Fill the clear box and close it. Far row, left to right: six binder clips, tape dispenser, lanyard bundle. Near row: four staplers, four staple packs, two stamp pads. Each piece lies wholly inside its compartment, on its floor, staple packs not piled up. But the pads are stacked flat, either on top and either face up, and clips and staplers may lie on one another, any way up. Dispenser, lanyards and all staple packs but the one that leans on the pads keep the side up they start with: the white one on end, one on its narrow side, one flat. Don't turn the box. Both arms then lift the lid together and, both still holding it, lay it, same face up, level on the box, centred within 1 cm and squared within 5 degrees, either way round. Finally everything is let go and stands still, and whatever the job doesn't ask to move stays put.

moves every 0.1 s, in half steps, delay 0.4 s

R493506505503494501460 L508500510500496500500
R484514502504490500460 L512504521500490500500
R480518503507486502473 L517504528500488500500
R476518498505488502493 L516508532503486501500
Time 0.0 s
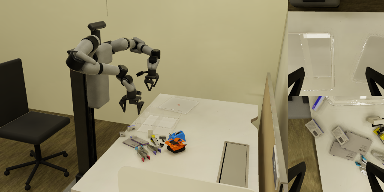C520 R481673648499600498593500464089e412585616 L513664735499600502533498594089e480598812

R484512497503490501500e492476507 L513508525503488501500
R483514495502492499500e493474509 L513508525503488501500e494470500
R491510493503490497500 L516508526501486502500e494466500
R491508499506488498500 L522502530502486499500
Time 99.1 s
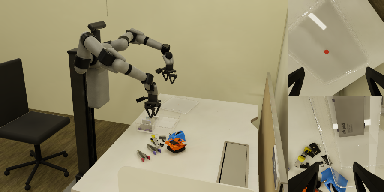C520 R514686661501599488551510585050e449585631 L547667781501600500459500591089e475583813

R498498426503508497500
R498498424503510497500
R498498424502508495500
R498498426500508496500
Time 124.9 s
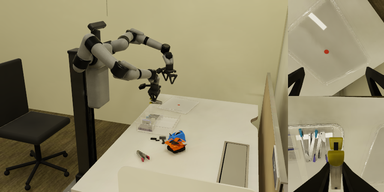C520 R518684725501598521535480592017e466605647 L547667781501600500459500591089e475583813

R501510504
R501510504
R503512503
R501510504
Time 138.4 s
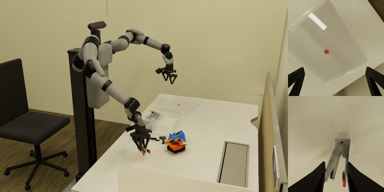C520 R497699591509599492576498565031e432596619 L547667781501600500459500591089e475583813

R494500502
R494502502
R494500502
R494500502
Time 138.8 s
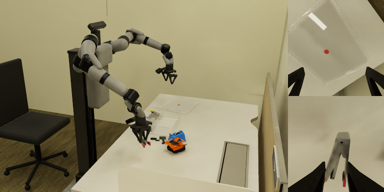C520 R498688590510599491576498565031e429590618 L547667781501600500459500591089e475583813

R496502501
hold
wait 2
R504488522500498500490
R508476544500494500490
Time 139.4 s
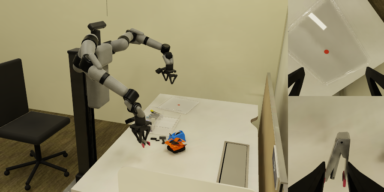C520 R497689591509599491576499565031e429589618 L547667781501600500459500591089e475583813

R516468562499492498490
R522464560499492496490
R516474562499494498490
R515482563499494498490
R517490568499492498490
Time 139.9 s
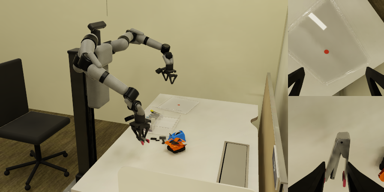C520 R497687597508599492574500568031e427587618 L547667781501600500459500591089e475583813

R517494570500492500490
R519496570500492500490
R521498573499492498490
R520498578499492498490
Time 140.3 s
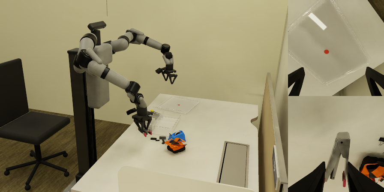C520 R500683612509599493569499572031e426583619 L547667781501600500459500591089e475583813

R518498577499492498490
R519498574499492498490
R519498576502490499490
R520498578502490499490
